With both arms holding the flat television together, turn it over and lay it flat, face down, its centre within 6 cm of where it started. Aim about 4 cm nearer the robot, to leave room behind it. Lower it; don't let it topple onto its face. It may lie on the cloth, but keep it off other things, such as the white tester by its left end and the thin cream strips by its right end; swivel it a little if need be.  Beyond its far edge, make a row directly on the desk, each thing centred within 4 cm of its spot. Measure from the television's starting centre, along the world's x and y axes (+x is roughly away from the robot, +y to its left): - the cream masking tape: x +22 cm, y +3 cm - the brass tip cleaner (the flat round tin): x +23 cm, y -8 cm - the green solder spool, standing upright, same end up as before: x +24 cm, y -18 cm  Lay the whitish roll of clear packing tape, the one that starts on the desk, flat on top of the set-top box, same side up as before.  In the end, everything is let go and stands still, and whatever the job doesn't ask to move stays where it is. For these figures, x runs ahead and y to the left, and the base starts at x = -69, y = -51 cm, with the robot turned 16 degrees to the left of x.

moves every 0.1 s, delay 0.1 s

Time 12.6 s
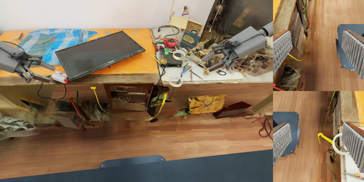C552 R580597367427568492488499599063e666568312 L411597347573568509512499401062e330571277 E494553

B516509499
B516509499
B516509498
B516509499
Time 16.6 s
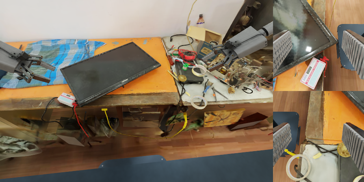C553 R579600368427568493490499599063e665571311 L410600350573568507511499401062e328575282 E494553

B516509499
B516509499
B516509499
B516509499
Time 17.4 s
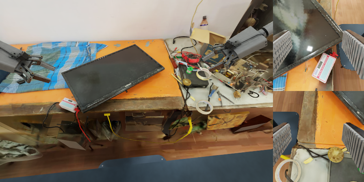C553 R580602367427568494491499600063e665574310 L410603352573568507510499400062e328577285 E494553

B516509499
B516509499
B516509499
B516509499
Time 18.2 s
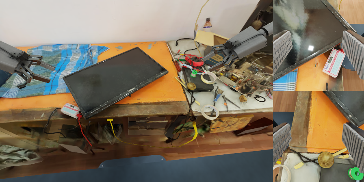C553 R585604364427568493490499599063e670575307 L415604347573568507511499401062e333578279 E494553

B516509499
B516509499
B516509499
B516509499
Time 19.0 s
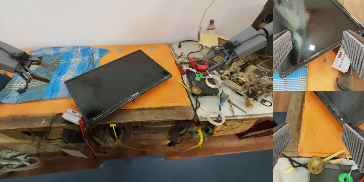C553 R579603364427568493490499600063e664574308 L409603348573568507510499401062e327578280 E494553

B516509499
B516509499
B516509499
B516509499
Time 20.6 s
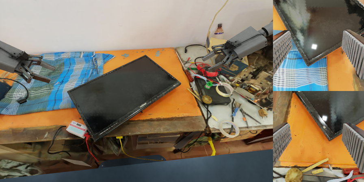C553 R586601368427568493490499600063e671572311 L416601352573568507510499401062e334576283 E494553

hold
hold
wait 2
R497503500503497500508 L501503498504503501505
R495505500507494500508 L503506497507505502505
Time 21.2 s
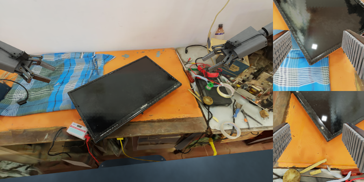C553 R580602364427568493488497599064e665574307 L411603346573568508509502400063e329578278 E494553

R493507500511492501506 L504508495510507503500
R491509499513490501500 L505510494512509503500
R490511499513490501500 L505511494512509503500
R490510500513489501500 L505511494512509503500
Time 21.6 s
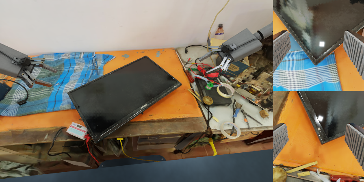C553 R577606364427568495474479594069e664577307 L413607344570570511496519402065e329580275 E494553

R494506499507493501500 L503507495507505502500
R494506500508494501500 L503507495508505502500
R492509500513491501500 L504510495512508503500
R495506499508494500500 L503507496507505502500
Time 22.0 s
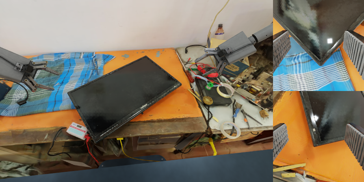C553 R574610363427568497462463585069e662582306 L414611342569571514484534408065e329584271 E494553

R494506499507494500500 L504507496507506502500
R491509500512490501500 L505509495512509503500
R494506499508493501500 L503506496507505502500
R494506499508494501500 L503507495507505502500
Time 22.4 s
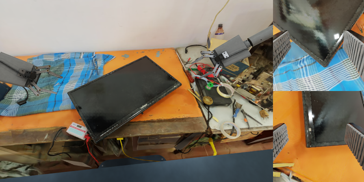C553 R571612363427568498454453575069e660585305 L415614340568572517475544414065e330586268 E494553

R492509500512490501500 L505510495512508503500
R494507499507493501500 L503507495507505502500
R494506499508494501500 L503507495507506502500
R492508500512491501500 L505510495511509503500
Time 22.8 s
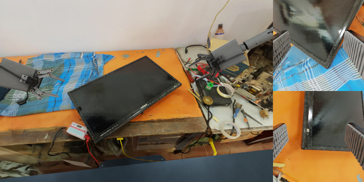C553 R568616364426567500445440559069e658588304 L417617339567571521463556426065e330589264 E494553

R494506499508494500500 L503507496507505501500
R494506500507494500500 L503506496507504501500
R493507500510492501500 L504508495509507503500
R494507499509493501500 L503508495508506502500
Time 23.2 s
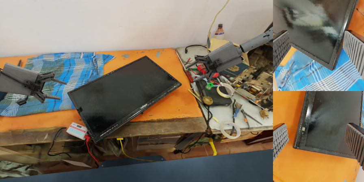C553 R566619364426567501441433545069e657591303 L419620337567571523456563436065e331592261 E494553

R494506499507494501500 L503507496507505502500
R494506500507494501500 L503507495507505502500
R495506499507494500500 L503505497507505501500
R495505499507495500500 L503505497506505501500
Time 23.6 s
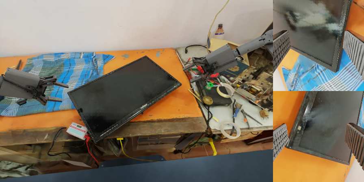C553 R563621364425566502437428530069e655594302 L420623336567570526449569449065e331594257 E494553

R495504500506495501500 L502505497505504502500
R496504500505496501500 L502505497505503502500
R497503500505497500500 L502504497505503501500
R497503499504496500500 L502504497504503501500
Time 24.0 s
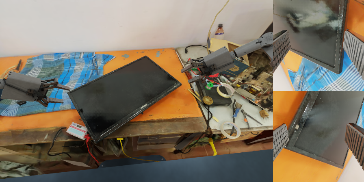C553 R562623364425566502436426521069e654595302 L421624335567569528445571456065e332595254 E494553

R497503499504496500500 L502504498503503501500
R497504500504497500500 L502503498504503501500
R498502500502498501500 L501502498503502500500
R498502500502498501500 L501502498502502500500
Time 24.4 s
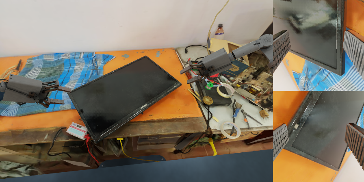C553 R561624363424565502436425514069e653596301 L421626334567568529442572462065e332597252 E494553

R497503500504497500500 L501503499503502501500
R497503500504497500500 L502503498504502501500
R497503500504497500500 L502503497504503501500
R497503500504496500500 L501504498504503501500
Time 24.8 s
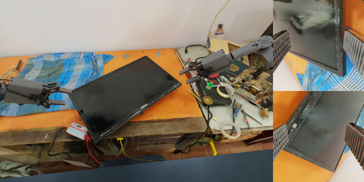C553 R559625363424565503435424506069e652598301 L422627333567568530440574469065e333598250 E494553

R498502499503498501500 L501502499
R498502500503499501500 L501502498502502500500
R498503500503497500500 L501502499503503501500
L501502499
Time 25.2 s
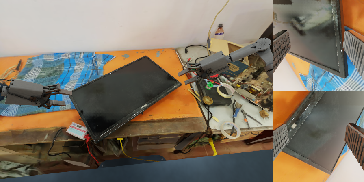C553 R559626363423564503436423500069e652598300 L422628333568567531438574474065e333598248 E494553

hold
hold
hold
L501506500
L501512501
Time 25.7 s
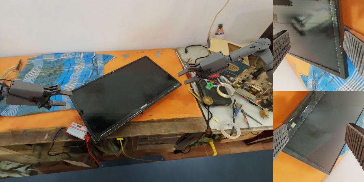C553 R559626363423564503436423500069e652599300 L423629333567567531438574475065e333599248 E494553

L502514500499499500500
L502513500
L502513500
L501509500
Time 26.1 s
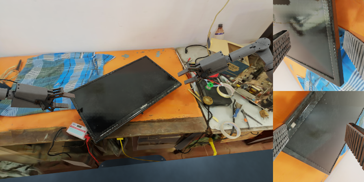C553 R559626363423564503436423500069e652599300 L424635333567567531438574473065e335601246 E494553

L502509500
L502512500499500499500
L503514500
L501508500
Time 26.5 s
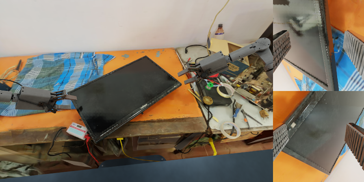C553 R559626363423564503436423500069e652599300 L424640333568567530439574473065e337603245 E494553

L504506501
L508509503
L506507502
L507504503
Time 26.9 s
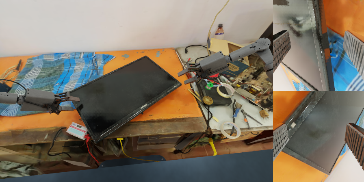C553 R559626363423564503436423500069e652599300 L426643333568567530439574472065e339605246 E494553

L511504505
L510502503
L509502503
L511504505
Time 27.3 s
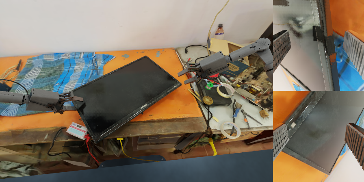C553 R559626363423564503436423500069e652599300 L431644336568567530438574473065e341607248 E494553

L508503504
L505501502
L504501502
L502501501500499500493
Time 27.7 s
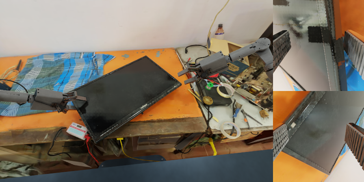C553 R559626363423564503436423500069e652599300 L433645337568567530439574473065e343608249 E494553

L501500500500499500493
L500500500500500500486
L500500500500500500486
L500500500500500500486
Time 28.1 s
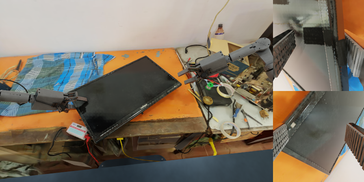C553 R559626363423564503436423500069e652599300 L433645337567567531439574473050e343608249 E494553

L500499500500500500486
L500500500500500500493
L500500500500500500493
L498501503500502500493
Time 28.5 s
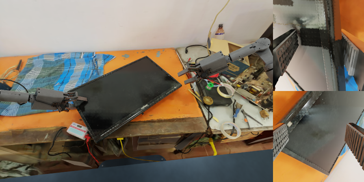C553 R559626363423564503436423500069e652599300 L433644337568567531439575473048e343608250 E494553

L497502507499503500490
L496502511500504500490
L496502513500506500490
L496502509500504500490
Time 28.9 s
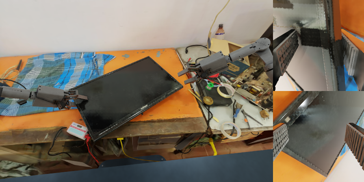C553 R559626363423564503436423500069e652599300 L433645341571566526439575477048e343607255 E494553

L496501510500504501490
L496502511500505501490
L496502510500504500490e504499513
L496502510500504500490
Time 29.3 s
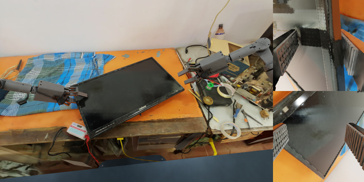C553 R559626363423564503436423500069e652599300 L431645346573565521437576481048e344605262 E494553

L496502513500505501490
L497502510500504501490
L497501510500504500490
L497502512500505500490
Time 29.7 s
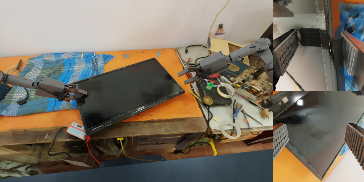C553 R558626363423564503436423500069e652599300 L430645350574565517436576486048e345604269 E494553

L497501510500504501490
L497501510500504501490
L497501511500505500490
L498501511500504500490
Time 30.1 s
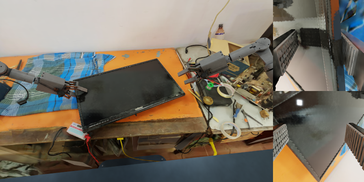C553 R559626363423564503436423500069e652599300 L429645354575565512436576489048e347602275 E494553

R500501500 L499501510500504501490
R500503499 L499501509500504501490
R500504499 L499501508500504501490
R500504500 L498501507500503500490
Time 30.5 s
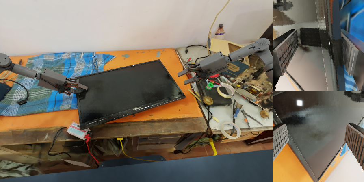C553 R558627363424564503436424500069e652599300 L429645358575565508435576493048e349600281 E494553

R500504500 L499501507500503500490
R501504499 L499502506
R501504499 L499501506500502501490
R500504500 L499501505500503501490
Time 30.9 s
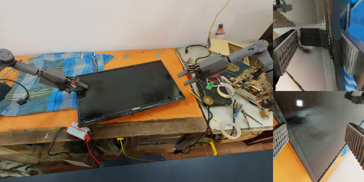C553 R558629363424564503436424500069e651600299 L429645361575565505435576496048e351598286 E494553

R500504500 L500501505
R500503499 L500502504499502500490
R501502499 L499502503
R501502500 L499501504
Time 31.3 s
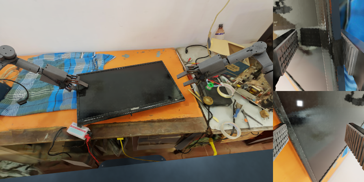C553 R558631363424564503436424500069e651600299 L428645362576565503435576497048e353597289 E494553

R500504500 L499501504e507501506
R500504499 L500501504499502501490e509501507
R500503499 L501501504
R500503499499501501500 L500501505
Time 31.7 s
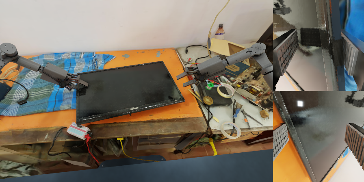C553 R558632363424564503436424500069e651601298 L428645364575566502434575498048e355597291 E494553

R500503500 L499502503499501500490
R501504500 L499502504
R501503499 L499501505
L499501503
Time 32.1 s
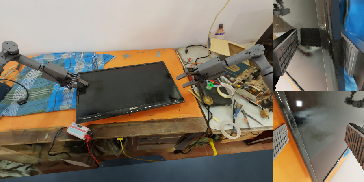C553 R558633363423564503436423501069e650602298 L428645365576565500435576499048e356596293 E494553

hold
hold
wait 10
R499506501
R498512502499501500500
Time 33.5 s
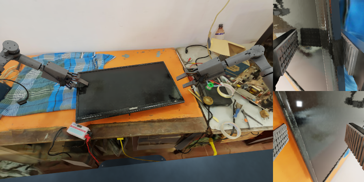C553 R558634363423564503436423501069e650602297 L428645365576565500435576499048e357596294 E494553

R498513501
R498513501498501500500
R498513501
R499508500
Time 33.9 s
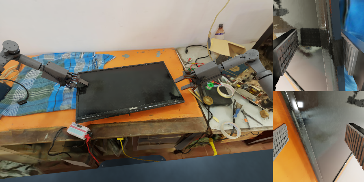C553 R557641364423564502436423504069e648604297 L428645365576565500435576499048e357596294 E494553

R499508501499501500500
R498511501
R497512501499501500500
R498507501
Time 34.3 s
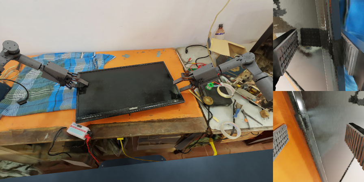C553 R556645364423564502436423505069e646606296 L428645365576565500435576499048e357596294 E494553

R497505500
R495506500
R495506500e500498502
R496504500e502497502
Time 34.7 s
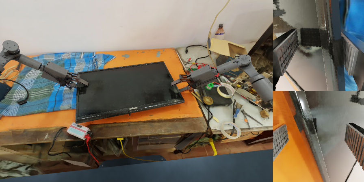C553 R554648364423564503436423506069e645606296 L428645365576565500435576499048e357596294 E494553

R496503500
R495502500
R495501500
R495501500501499500500
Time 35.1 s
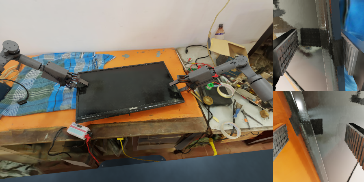C553 R552648364423564503436423505069e645606297 L428645365576565500435576499048e357596294 E494553

R495501500
R497501500
R497501499
R496501500
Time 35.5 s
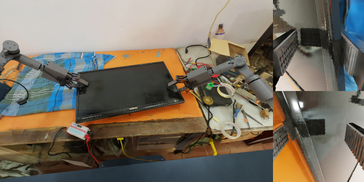C553 R550649365423564502436423504069e644607297 L428645365576565500435576499048e357596294 E494553

R496501500e503496502
R496500500e503496502
R497502499501499500500
R497501500
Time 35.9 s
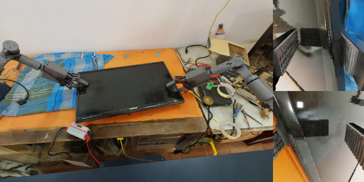C553 R549649365423564503436423503069e644606298 L428645365576565500435576499048e357596294 E494553

R497501500
R497501500
R496501499
R497500500
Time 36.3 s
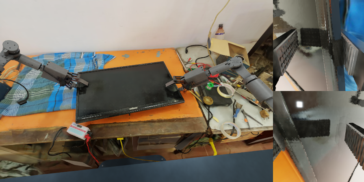C553 R547650365423564502436423502069e643606298 L428645365576565500435576499048e357596294 E494553

R499500500500499500493e503496502
R500500500500500500493e504496502
R501500499500500499486
R502501500500500499486
